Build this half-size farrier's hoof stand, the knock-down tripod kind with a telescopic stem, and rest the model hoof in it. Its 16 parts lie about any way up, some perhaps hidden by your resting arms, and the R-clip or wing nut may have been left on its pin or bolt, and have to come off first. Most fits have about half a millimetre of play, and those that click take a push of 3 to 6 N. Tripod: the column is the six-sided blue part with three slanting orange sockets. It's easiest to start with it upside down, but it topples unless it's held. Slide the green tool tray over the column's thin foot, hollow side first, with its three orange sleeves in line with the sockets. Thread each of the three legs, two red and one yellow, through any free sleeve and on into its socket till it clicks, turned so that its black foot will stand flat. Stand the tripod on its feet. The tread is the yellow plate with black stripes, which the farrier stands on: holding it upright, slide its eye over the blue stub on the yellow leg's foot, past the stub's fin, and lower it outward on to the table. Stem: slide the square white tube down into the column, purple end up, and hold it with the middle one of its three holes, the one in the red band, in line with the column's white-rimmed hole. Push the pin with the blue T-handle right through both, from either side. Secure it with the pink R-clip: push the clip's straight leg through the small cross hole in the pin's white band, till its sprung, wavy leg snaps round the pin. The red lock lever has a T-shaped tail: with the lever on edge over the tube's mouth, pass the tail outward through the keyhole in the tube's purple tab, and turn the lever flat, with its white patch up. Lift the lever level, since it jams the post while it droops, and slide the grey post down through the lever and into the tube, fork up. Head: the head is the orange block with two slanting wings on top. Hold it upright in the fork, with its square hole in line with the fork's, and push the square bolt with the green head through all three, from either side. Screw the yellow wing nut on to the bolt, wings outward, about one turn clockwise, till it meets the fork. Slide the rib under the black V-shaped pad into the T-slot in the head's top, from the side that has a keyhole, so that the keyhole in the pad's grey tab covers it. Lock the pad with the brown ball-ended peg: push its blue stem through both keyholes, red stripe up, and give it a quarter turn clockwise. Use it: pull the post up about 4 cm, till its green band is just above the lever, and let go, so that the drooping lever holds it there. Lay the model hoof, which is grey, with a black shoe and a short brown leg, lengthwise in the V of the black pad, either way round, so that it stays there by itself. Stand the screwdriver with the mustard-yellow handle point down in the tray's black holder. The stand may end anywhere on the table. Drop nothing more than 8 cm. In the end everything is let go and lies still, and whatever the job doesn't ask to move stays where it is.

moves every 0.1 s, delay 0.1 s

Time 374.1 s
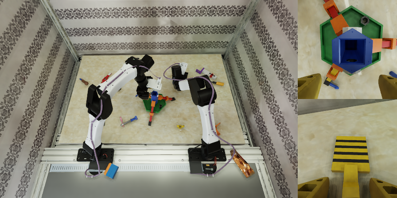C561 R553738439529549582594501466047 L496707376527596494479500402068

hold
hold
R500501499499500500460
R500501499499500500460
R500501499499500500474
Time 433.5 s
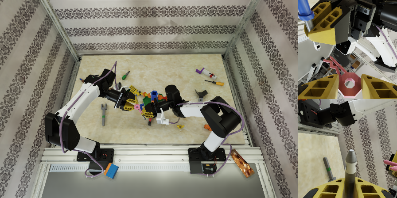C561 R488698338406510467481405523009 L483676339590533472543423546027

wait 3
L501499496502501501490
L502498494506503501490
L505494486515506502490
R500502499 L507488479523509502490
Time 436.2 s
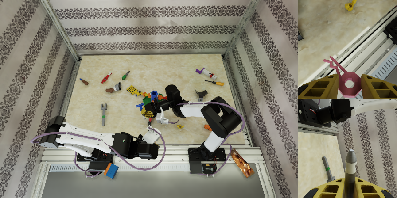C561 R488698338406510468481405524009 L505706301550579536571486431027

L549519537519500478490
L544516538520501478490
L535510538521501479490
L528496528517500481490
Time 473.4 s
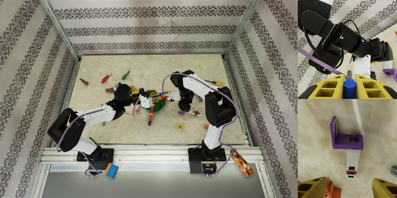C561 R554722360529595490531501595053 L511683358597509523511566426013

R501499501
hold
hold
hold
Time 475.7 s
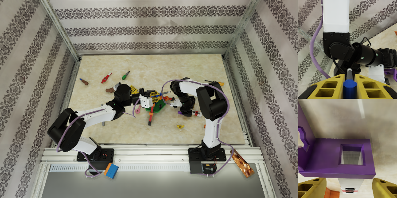C561 R563736358545588485533499594053 L511683358597509523511566426013

R505511498
R505510497
R504509497
R504508497
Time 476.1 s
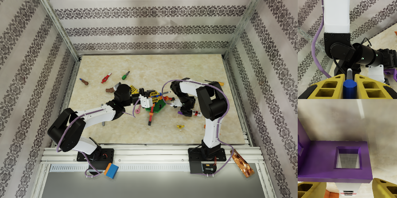C561 R563737358545588485533499594053 L511683358597509523511566426013

R504508497
R503507498
R502504500
R501502501
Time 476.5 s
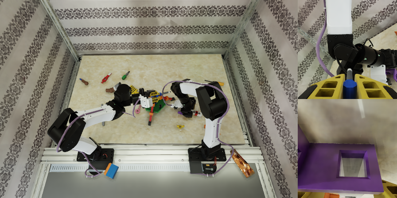C561 R564739358546588485533499594053 L511683358597509523511566426013

hold
hold
hold
hold
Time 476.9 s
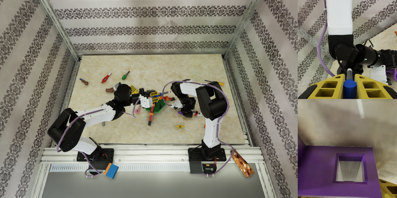C561 R564739358545588485532499595053 L511683358597509523511566426013

R500500499500500500460
R500500499500500500460
R500499499500500500466
R500499500500500500479
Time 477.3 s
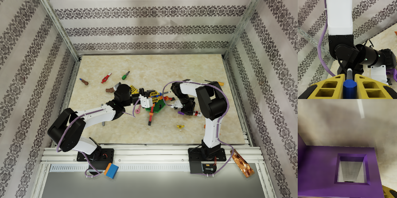C561 R564739358546588485532499595022 L511683358597509523511566426013

R500499500500500500479
R500499500500500500480
R500492500
R500484499
R500477499
R500469499
R499470501
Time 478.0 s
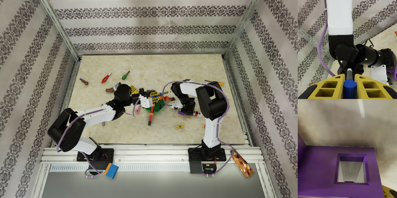C561 R564739357546587484532500595022 L511682358597509523511566426013

R499474502
R499480501
R500483499
R499484500
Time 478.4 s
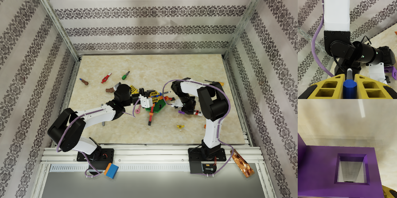C561 R564736357546587484532500595022 L511682358597509523511566426013

R499484501
R499486502
R499490501
R500496499
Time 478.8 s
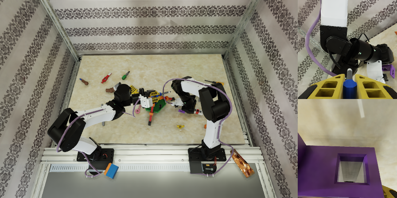C561 R564732358546588485532499595022 L511682358597509523511566426013

hold
hold
hold
hold
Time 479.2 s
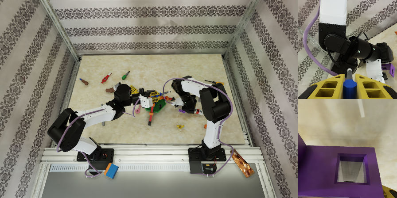C561 R564731357546588485532500595022 L511682358597509523511566426013

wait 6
L499500502497500498490
L497500505494500497490
L493501511484499494490
L490503515475500492490
R497499502500501504490 L487505518466502489490
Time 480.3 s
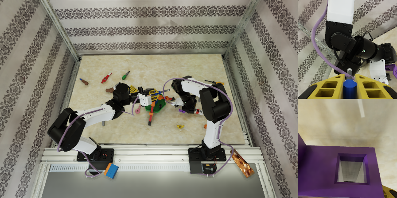C561 R564731357546588485532500595022 L509681361597506525516562423013

R494496503499502507490 L485504519460503487490
R486487507499504516490 L483502518457504485490
R478478510499506525490 L483501515455506485490
R470465512500507534490 L481501514455507485490
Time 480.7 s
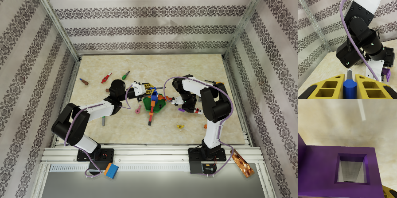C561 R563730360540591484535501594022 L503683369596504527524530408013

R464456511500506540490 L480503513454507485490
R456453512503504542490 L478505511454508486490
R450454512506502542490 L477506510454508486490
R443456513509501541490 L476507509454509487490
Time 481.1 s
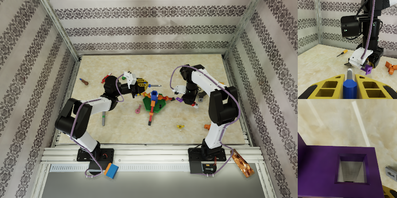C561 R555717367507599489541507591022 L495684376597500525525487404013

R438455516513500540490 L475507508454509488490
R436450520516499540490 L473509507454509489490
R434444525519499541490 L472510505454509489490
R433435526520497542490 L471514504453509490490
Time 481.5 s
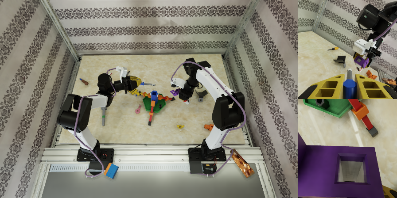C561 R543706369475597499539511591022 L485685382597497523518447417013

R432428523521496543490 L471516503453509491490
R430427518522493543490 L475522501452509492490
R429429514522492543490 L478527499451509492490
R423444508521490542490 L486537496451509493490
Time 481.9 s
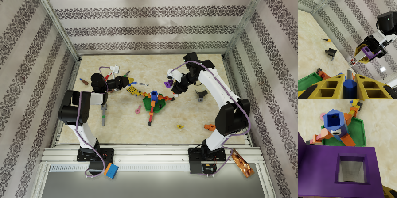C561 R528690373446583513534508594022 L475688385598497521509417445013

R420463502520490540490 L491543494451508494490
R435486501515492532490 L502544493459507495490
R452495506512494526490 L509544493465506496490
R470488512512497520490 L511535493476505498490
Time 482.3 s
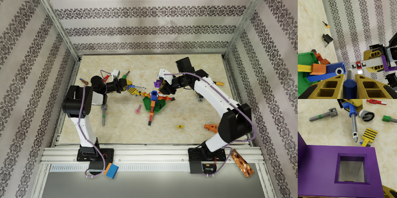C561 R509688370426565516526505596022 L472699386598499518502401483013

R480483513512497516490 L510525493484504499490
R485483511510497513490 L509513492491503499490
R487483509509497511490 L507510494493503500490
R488483508508497510490 L505511494493502500490
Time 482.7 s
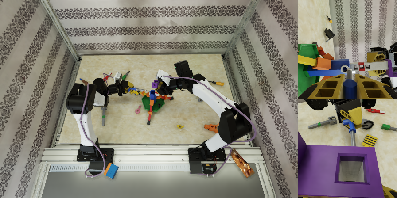C561 R507689371422559519526504596022 L474704385599499516500400494013

R488484508508497510490 L504512495492502500490
R488484508508497510490 L504512495492502500490
R488484507508497510490 L504512494493502500490
R489484507508497509490 L504511495494502500490
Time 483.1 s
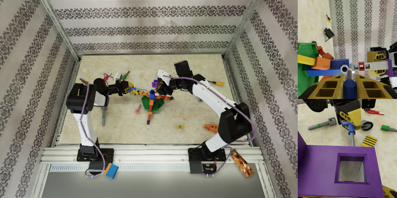C561 R506689372421558519526504596022 L474704385599499516500400496013

R491485507508497508490 L503508496495501500490
R493488505506498505490 L501505497497501500490
R496492504504499503490 L500503497
R498496503 L499503497
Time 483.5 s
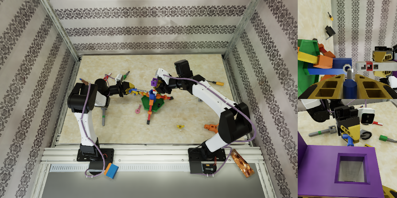C561 R504686373417552520524501597022 L475706385599499515500400500013

R499498501 L499503497
L500502498
hold
hold
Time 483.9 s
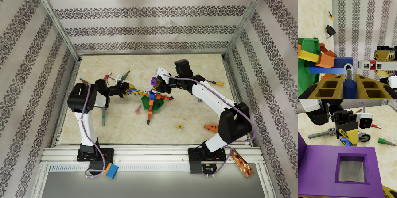C561 R503685373416550520523499597022 L475707384599500515500400501013

hold
R499501500
R497502501500499500490
R496503501
R495505502
R496507502
R498510503
R499511503
R500513503
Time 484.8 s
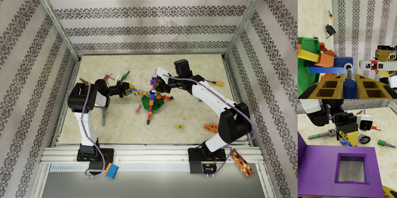C561 R503684373415549521523498597022 L475707384599500514500400501013

R500512503
R499511503
R500511502
R500511502
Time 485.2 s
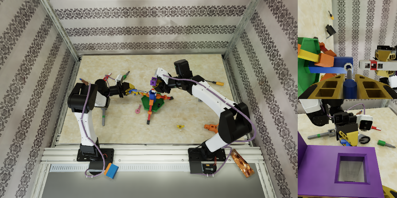C561 R503685374415549521523498597022 L475707384599500514500400501013

R500510502
R500507501
R500502501
hold
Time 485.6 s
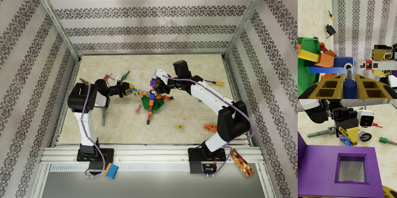C561 R502688374416551520523500597022 L475707384599500514500400501013

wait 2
R499499500
R499500500
R498501500
R497502501
R497503501
R497503500
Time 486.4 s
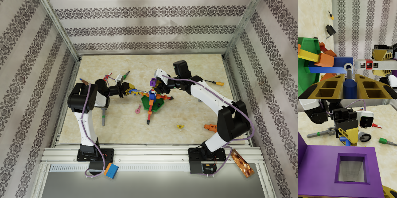C561 R502688374416550520522499597022 L475707384599500514500400501013

R498502499
R498502499
R498502499
R498502499
R499502499
R499502499
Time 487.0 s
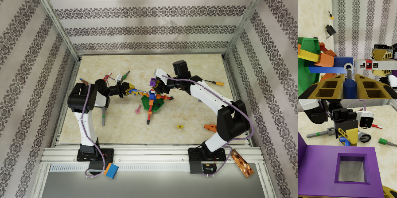C561 R502688374415550520522499598022 L475707384599500514500400501013

hold
hold
hold
hold
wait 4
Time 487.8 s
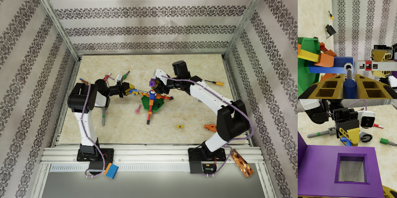C561 R501688374416550519522500598022 L475707384599500514500400501013

R501501501
R500502501
R500503501
R500504501
R499504501
R498504501
R498506501
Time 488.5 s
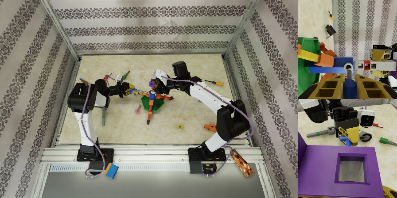C561 R501689374416550520522499597022 L475707384599500514500400501013

R499506501
R500505501
R500504500
R500504500
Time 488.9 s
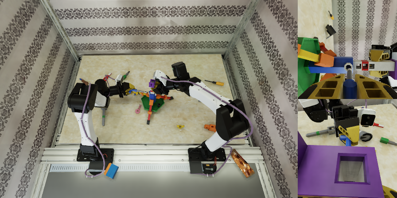C561 R501690374415550520522499598022 L475707384599500514500400501013

R500503500
R500502500
R500502500
R500502500
R501502500
hold
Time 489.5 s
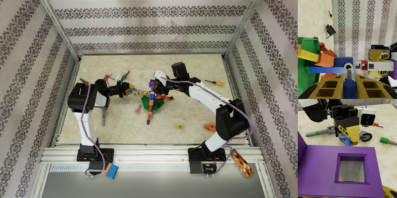C561 R501691374416550520522499597022 L475707384599500514500400501013

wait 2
R500502500
R500503500499499499490
R500505500
R500506501
R500505500
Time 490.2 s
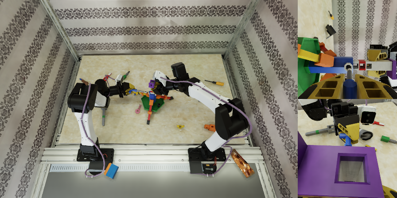C561 R500692375416551519522500597022 L475707384599500514500400501013

R500505500
R500505500501499499490
R500507500
R501508500
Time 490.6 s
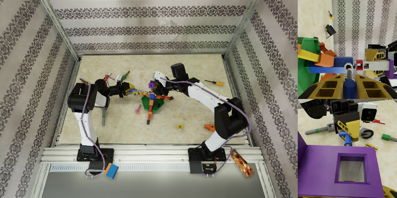C561 R500694375416551519522501597022 L475707384599500514500400501013

R501508501
R501509501
R501510501501500500490
R501510501
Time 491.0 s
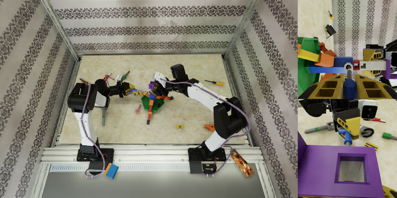C561 R501696375416551519522501597022 L475707384599500514500400501013

R501510501
R501509501
R501508500
R500507500
